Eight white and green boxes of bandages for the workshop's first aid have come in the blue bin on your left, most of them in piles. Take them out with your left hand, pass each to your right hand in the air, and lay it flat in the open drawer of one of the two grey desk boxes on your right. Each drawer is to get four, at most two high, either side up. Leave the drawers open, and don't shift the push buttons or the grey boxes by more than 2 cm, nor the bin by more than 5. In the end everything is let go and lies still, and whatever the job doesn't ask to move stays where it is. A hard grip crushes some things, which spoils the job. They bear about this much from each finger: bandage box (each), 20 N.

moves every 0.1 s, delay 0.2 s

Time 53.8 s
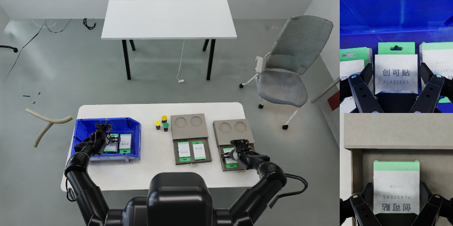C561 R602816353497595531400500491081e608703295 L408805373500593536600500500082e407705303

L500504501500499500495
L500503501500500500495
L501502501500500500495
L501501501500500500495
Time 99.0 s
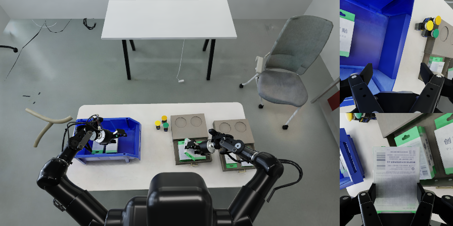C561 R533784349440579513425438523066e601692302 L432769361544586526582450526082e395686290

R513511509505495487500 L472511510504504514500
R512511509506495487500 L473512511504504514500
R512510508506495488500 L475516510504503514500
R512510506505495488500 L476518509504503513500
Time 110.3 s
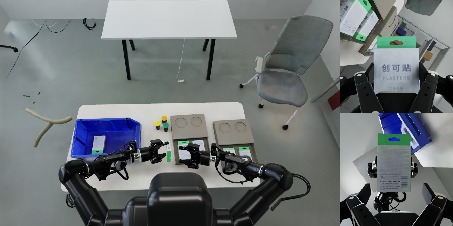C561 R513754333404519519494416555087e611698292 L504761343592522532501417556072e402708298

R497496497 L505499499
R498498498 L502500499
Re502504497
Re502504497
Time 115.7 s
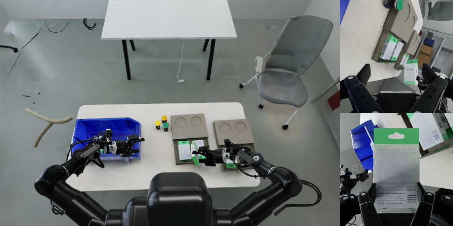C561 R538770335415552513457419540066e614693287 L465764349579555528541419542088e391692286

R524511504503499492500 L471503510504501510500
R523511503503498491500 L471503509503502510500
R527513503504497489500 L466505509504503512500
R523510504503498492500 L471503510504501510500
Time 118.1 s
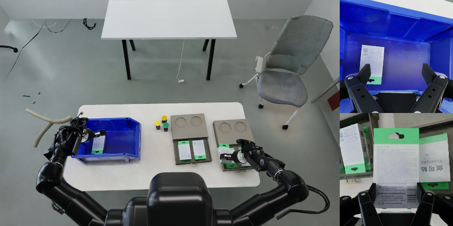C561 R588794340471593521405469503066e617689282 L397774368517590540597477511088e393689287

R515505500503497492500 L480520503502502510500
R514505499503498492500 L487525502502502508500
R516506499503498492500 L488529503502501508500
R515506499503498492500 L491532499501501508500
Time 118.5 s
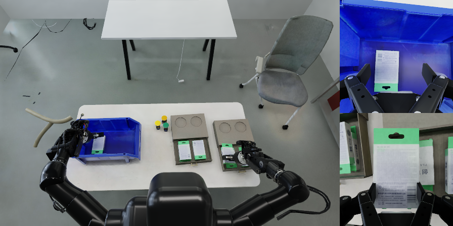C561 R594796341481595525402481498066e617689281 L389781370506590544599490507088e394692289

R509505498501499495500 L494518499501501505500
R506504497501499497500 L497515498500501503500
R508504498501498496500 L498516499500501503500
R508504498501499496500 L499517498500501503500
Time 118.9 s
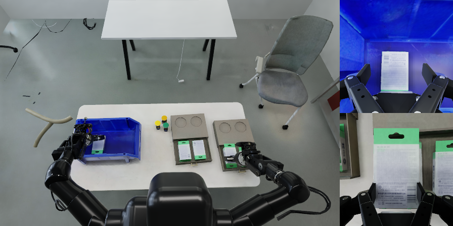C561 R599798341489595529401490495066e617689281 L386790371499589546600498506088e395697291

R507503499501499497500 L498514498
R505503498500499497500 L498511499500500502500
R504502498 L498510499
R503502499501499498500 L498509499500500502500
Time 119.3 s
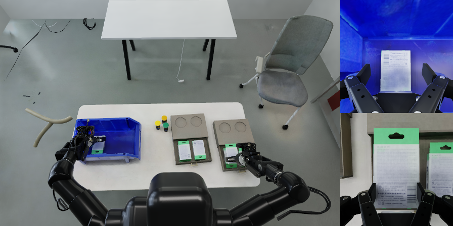C561 R602799341494595530400496493066e617689281 L386795371497588547600501505088e396700293

R503502499 L498508499500500502500
R504503498500500498500 L499508499500500502500
R504502498 L498506499
R501502499 L498504499
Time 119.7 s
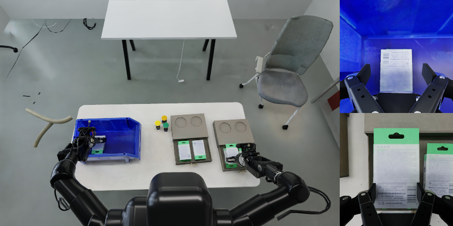C561 R603799341496595531400499492066e617690281 L386798371496588547600503505088e397702293

R500501499 L498501500
hold
hold
hold
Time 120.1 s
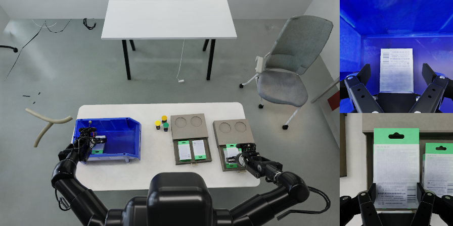C561 R604800341497595531400499492066e617690282 L386800371495588547600503505088e397703294

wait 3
R501509499 L499511501
R501516499 L499519503
R500515498 L500519501500501501500
R499512499 L501515500
R499510500 L500513499
R499510500 L500513499
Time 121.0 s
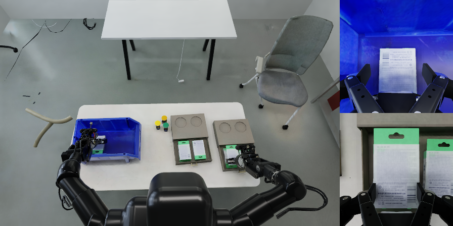C561 R604804341497595531400500492066e616692283 L385805372494588548600504504088e400708296

R499508500 L501510500
R499507500 L501509500
R499505501 L501507500
R499506501 L500507499500500500495
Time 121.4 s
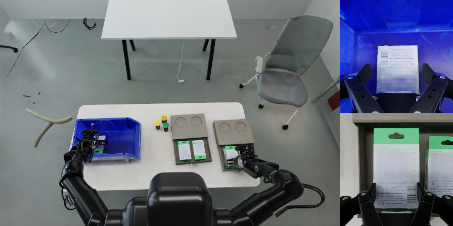C561 R604808340497595531400500492066e616694285 L385809372494588547600504504088e401711296

R499507501 L500507499500500499495
R499506500 L500506499500500500495
R499503500501499500515 L500504499500500500495
R499501501501499500515 L501501500500500500495
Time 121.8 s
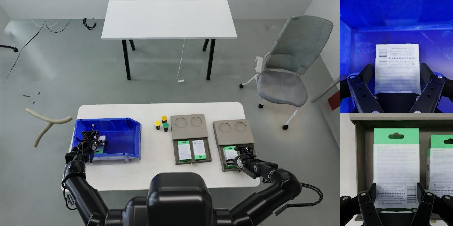C561 R604810341497595531400500492066e615696286 L385812372495588548600504504083e403714297

R498501500500500500511 L500500500500500500495
L500500500500500500495
R498501500 L501500500500500500495
L501500500500500500495
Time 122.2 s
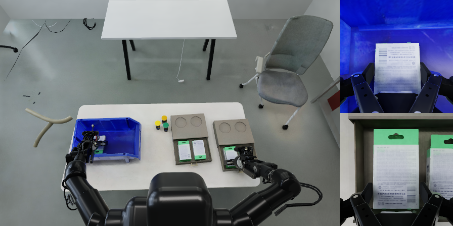C561 R604811341497595532400500492080e615696286 L385812372494588548600504504077e403715297

L500500500500500500495
L500500500500500500495
L500500500500500500495
L499500500500500500495
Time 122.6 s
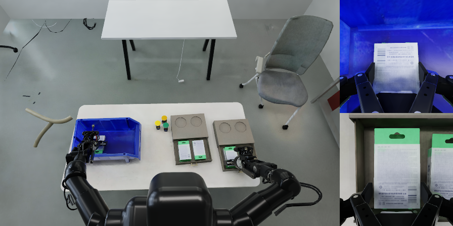C561 R604811341497595531400500492080e615696286 L386812372494588548600504504071e403715297

L499500500500500500495
L500500500500500500495
L500501500499500500507
L500501500
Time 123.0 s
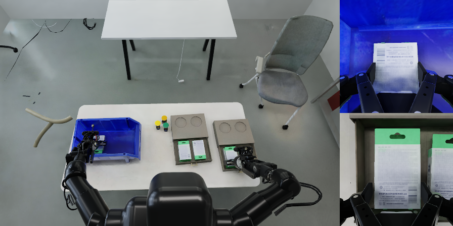C561 R604811341497595532400500492080e615696286 L385812372494588548600504504069e403715297

hold
hold
hold
R500484500 L504480498499499498500
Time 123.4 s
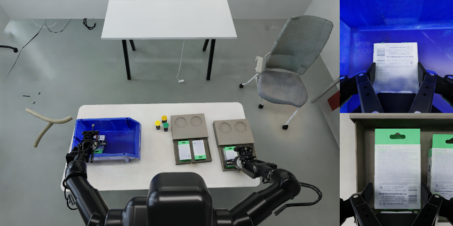C561 R604811341497595532400500492080e615696286 L385812372494588547600504504069e403714297

R499468500 L507461498499499495500
R494470502500501504500 L509452502500498492500
R488481502498503508500 L511458501499496491500
R487489500497503508500 L513466501498497492500
R488492502498503508500 L514466501498497492500
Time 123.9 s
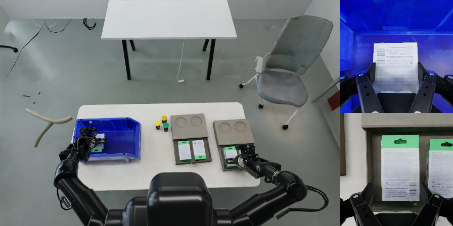C561 R602803340494595530400496493080e617691282 L389800370501589545600496506069e398704295

R486494501498504509500 L515465500498497490500
R488496501498503508500 L514467500499497491500
R487497500497503508500 L516469499499497490500
R485497499497504509500 L522469497498497489500
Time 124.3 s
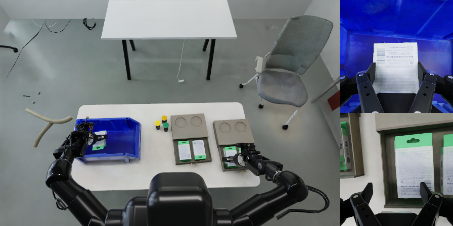C561 R595800340483595526401483498080e617690282 L395788370510591541598484510069e395696292

R486497499497503509500 L519473499498497490500
R484497498497503510500 L521477498498497491500
R481497499496504511500 L523479496498497490500
R479496498495504512500 L527480494498498489500
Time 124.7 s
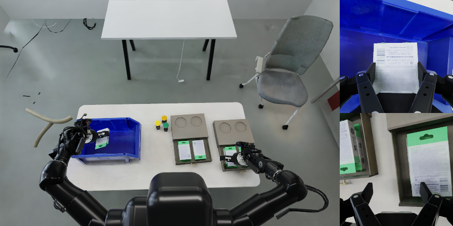C561 R589798339472593523405470503080e616691283 L403778368521590539594471515069e394691289

R479495499496504512500 L525483494498497490500
R479493499496505511500 L526486494497497490500
R479493498496504511500 L527487494497497490500
R479492498497503511500 L527489493498498490500
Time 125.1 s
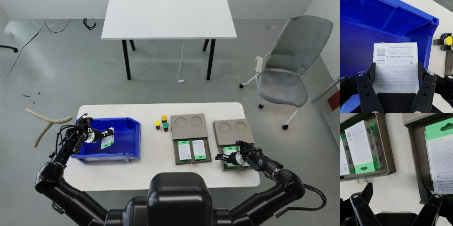C561 R580796338458589519411455512080e616693284 L414772366533587537588458521069e392688287

R481492498496504510500 L527491493498498490500
R481490498496504510500 L527493493497497491500
R480490498497503510500 L528493493498497491500
R480490498497503509500 L529494492498498491500
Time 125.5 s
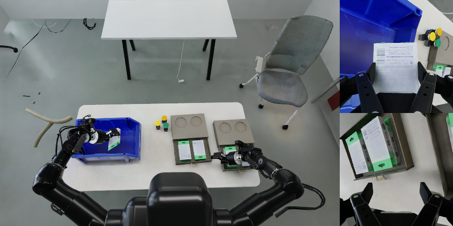C561 R572793337446582517420443519080e616693284 L425768363544583535580447526069e392687285

R479489497497503509500 L528495492497498490500
R479488497497503509500 L528495492497497490500
R480488497497503509500 L528496492498497491500
R481488497497503508500 L529497491498498491500
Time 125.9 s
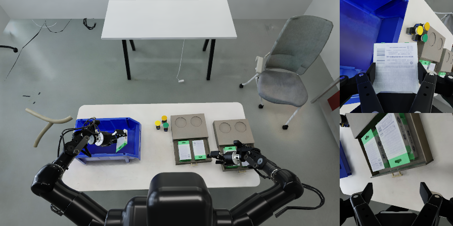C561 R563788337436575517429434526080e616694285 L437766360553578534571437531069e391687285

R481488496497502508500 L529497491497498490500
R482487497497502508500 L529496491497498490500
R481486498497503508500 L530496491497498491500
R480485497497503508500 L530496491497498491500
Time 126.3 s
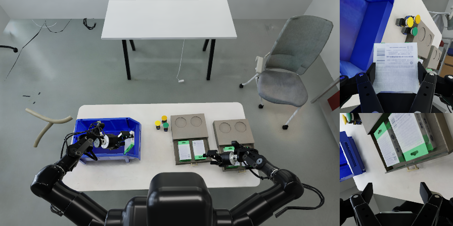C561 R555784336428568516439428532080e616694284 L448765356562571533561430536069e391688285

R480484497498503508500 L530496491497498490500
R479483498498503508500 L530497491497498490500
R479483497497502509500 L530497491497498490500
R479483498497502509500 L530497491498498490500
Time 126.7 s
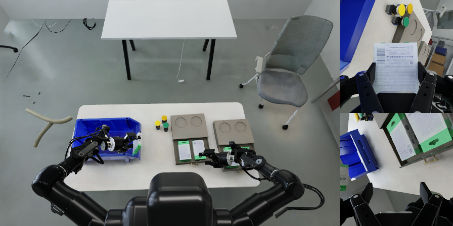C561 R547778334422560517449422538080e616694284 L460764353570564533550424541069e391689285

R478483497498503508500 L530497491498498491500
R477483496498503508500 L530497490497498491500
R478482497497502509500 L531496490497498490500
R479483498497503509500 L530496490497498490500
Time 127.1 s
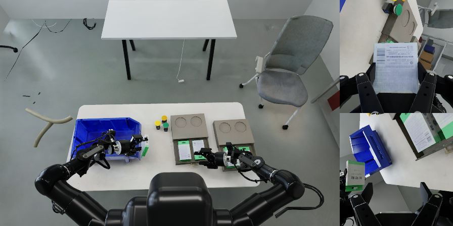C561 R538771333416550518461419543080e616694284 L471763350576555534538419545069e392692287

R477483497497503509500 L530496490497498490500
R477483496497502508500 L530496491497498490500
R477483496497502508500 L531497490496498490500
R477483496498502509507 L531497490496498490500
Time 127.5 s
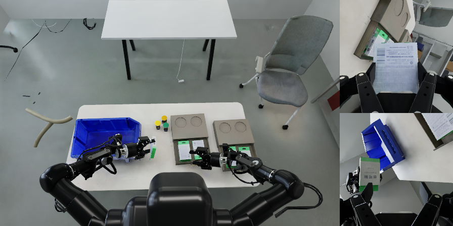C561 R530764332411541520473417548080e616694285 L483762347582545535525417549069e394696290

R477482496498503509507 L531497490497498490500
R487490497498502505505 L519498493498499494500
R488491497498501505500 L517498493498499495500
R487490498498501505500 L517497496499498494500
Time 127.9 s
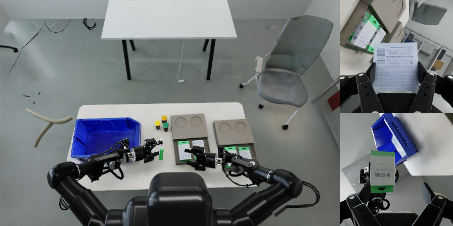C561 R521758331408531523484416552086e615695286 L494761344586536537513416553069e397701293

R486490497498501505500 L520497493498499494500
R492494498499501503500 L512498496499500496500
R493494498499501503500 L510497497499500497500
R493494499499501503500 L509498498499499497500
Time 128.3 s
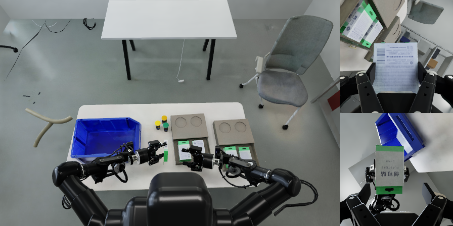C561 R517755331406526524490417554087e615695287 L500760342587531538506417555069e399704295

R492494498499500503500 L510498498499499497500
R493495499500500503500 L509498497499500497500
R494495499500501503500 L508498498500500497500
R494496498 L508498498500499497500
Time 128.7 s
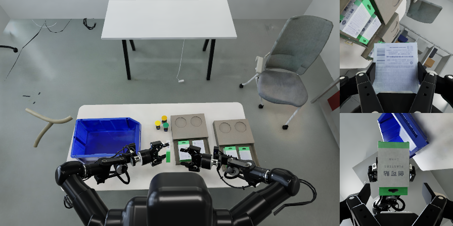C561 R514752330406523524494417556087e614696287 L504760341588528538502417556069e400706296

R494495498499500502500 L508498499499499497500
R496496499 L506498499
R498498499 L503498500
hold
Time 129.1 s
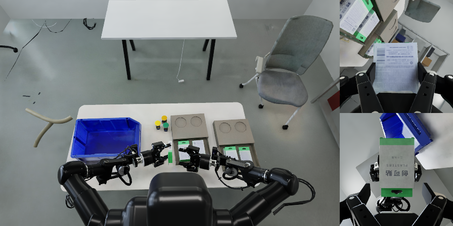C561 R512751330405521525497417556087e614697288 L506760340589526539499418557069e401708297

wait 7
R492503502
R486505503500500499500
R488505503
R490504502
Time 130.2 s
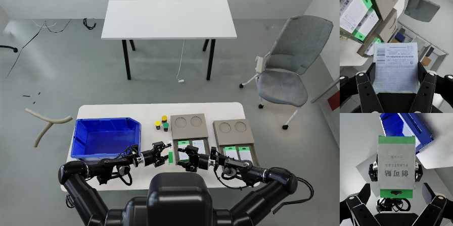C561 R510751330405521525497417556087e613697289 L507759340589525539499418557069e401708297

R491503503
R492503504
R493503504
R494503503
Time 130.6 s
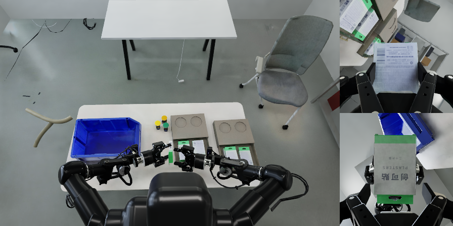C561 R506752331405521524496417556087e611699292 L507759340589525539499418557069e401708297

R494503503500500499495
R494503503500500499495
R496502503500500500495
R499501502500501500495
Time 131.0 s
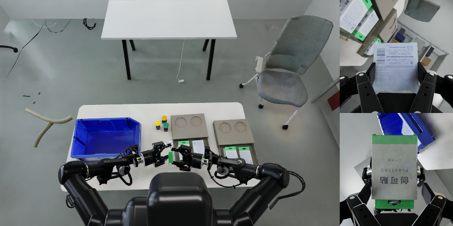C561 R503753331405521524496417556084e609700294 L507759340589525539499418557069e401708297

R501501502500501500495
R501501501499500500495
R501501501499500500495
R501502501500501499495
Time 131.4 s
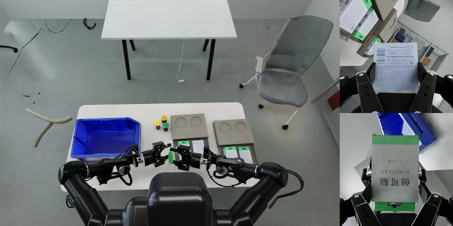C561 R502753332405521524496417556078e608701295 L507759340589525539499418557069e401708297

R501502500500500499495
R500501499500500500495
R500501499500500500495
R500501499500500500495
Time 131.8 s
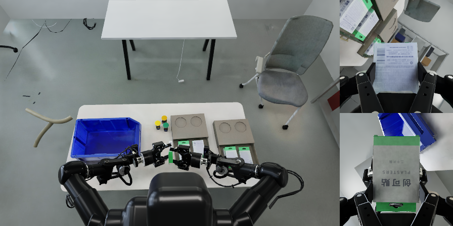C561 R502753332406521525496417556073e608701295 L507759340589525539499418557069e401708297

R500501499499500500495
R500501499499500500495
R500501499500500500506 L500500499500500500519
L500500499500500500519
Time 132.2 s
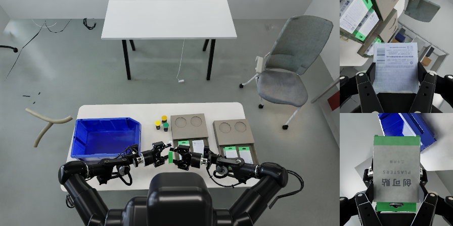C561 R502753332406521525496417556072e608701295 L507760340589525539499418557069e401708297

R512499497500500499500 L491498496500500500514
R523495495 L482497492
R530499498501499497500 L475496491
R530503501502499495500 L475497491
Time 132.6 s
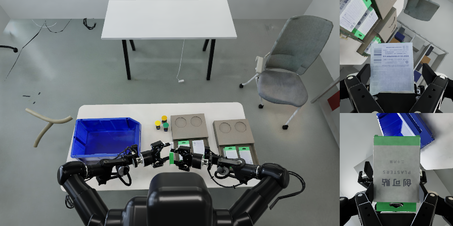C561 R505753331405522524495418557072e610700293 L505758339589524538498418557088e400707296

R531507506504499492500 L475497491
R531509507504498491500 L475497491
R530510508504498491500 L475496491
R529510508504498492500 L475496491
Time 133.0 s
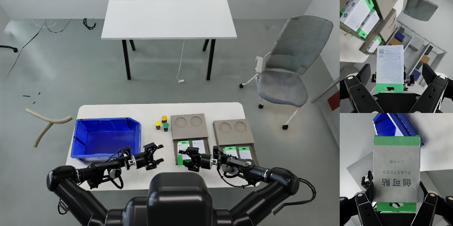C561 R516756330407529521487417554072e614695288 L497755335589524538498418557088e394703290

R529510507504498492500 L475497490
R530510507504498491500 L475498490
R530510507504498491500 L484500494
R530509508504498492500 L493502498
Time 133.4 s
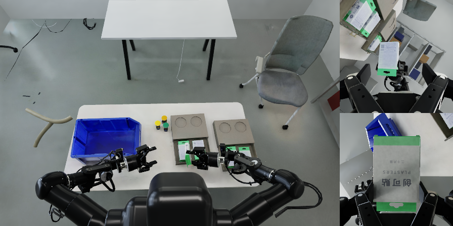C561 R527761331410539519474417550072e616693284 L488753331589524538498418556088e389699283

R529510507504498492500 L499503498
R529510507504498491500 L499503498
R529510507504498491500 L499502498
R530509507504498491500
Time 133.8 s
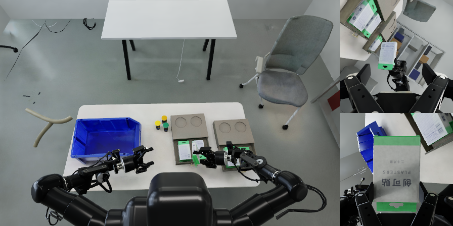C561 R539766333415549517462419544072e617691282 L485753331589525539498418557088e388697280

R530509507504497492500
R529509507504497492500
R529510507504498492500
R528509506504498492500
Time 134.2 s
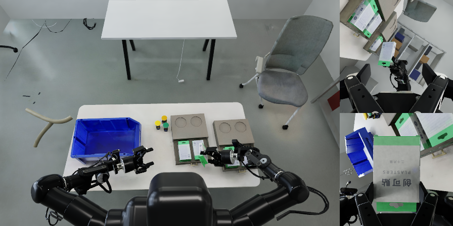C561 R550771335421559515450422538072e617690281 L485753330589525539498418557088e387697280

R529509506504498492500
R528509507503498492500
R529509507503498492500
R528509506504498492500
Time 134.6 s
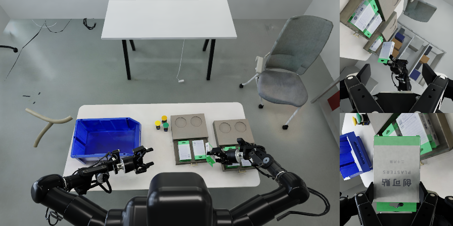C561 R562775336428567515439427532072e618691281 L485753330589525539498418557088e387697280

R527510505504498492500
R528510506504497492500
R528509507504497492500
R527509506503498492500
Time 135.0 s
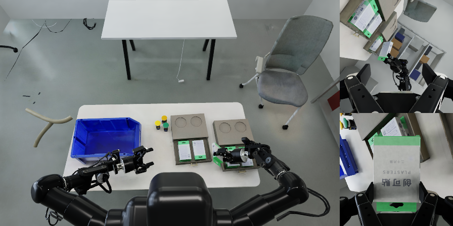C561 R573780338436575516429434526072e618691281 L485753330589525539498418557088e387697280

R527510506503498492500
R527510506504497492500
R527510505504497491500
R528510504503497491500
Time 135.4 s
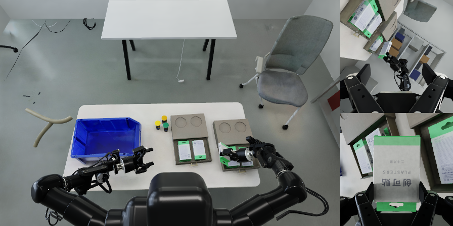C561 R584785340445582517421442520072e617692281 L485753330589525539498418557088e387697280

R527510504503497491500
R528511505504497491500
R527510504504497491500
R528510504504497490500
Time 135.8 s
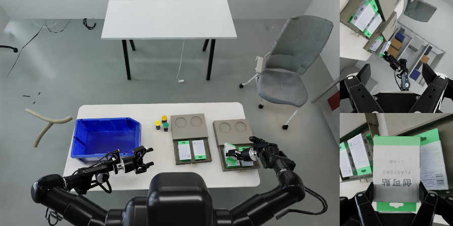C561 R596789341455587518413453513072e617693282 L485753330589525539498418557088e387697280

R528510504504496490500
R528510503504496489500
R528510503504496488500
R528509503504496488500
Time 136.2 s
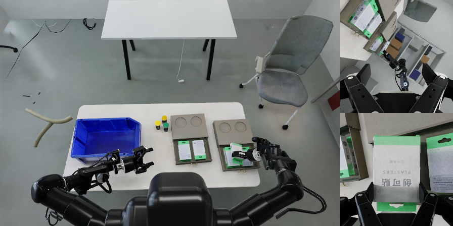C561 R607794343467592522406465506072e617694283 L485753330589525539498418557088e387697280

R526508503504496488500
R522507502504496490500
R516505501503496492500
R510503500501498495500
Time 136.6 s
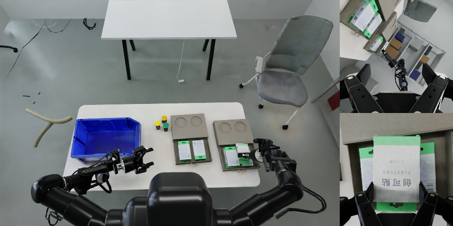C561 R619797345482595526402482499072e617694283 L485753330589525539498418557088e387697280

R508501501501499496500
R509502501502498495500
R508502501502498495500
R507502500502498496500
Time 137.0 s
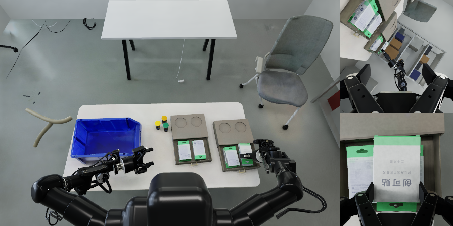C561 R623799345490595528401491495072e617694283 L485753330589525539498418557088e387697280

R507501500502498496500
R508501499501499496500
R507501500501499496500
R504501500
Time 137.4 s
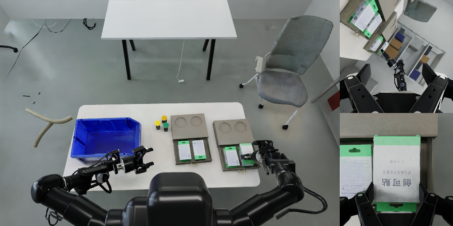C561 R626800345495595530400497492072e617694282 L485753330589525539498418557088e387697280

R501500500
hold
hold
hold
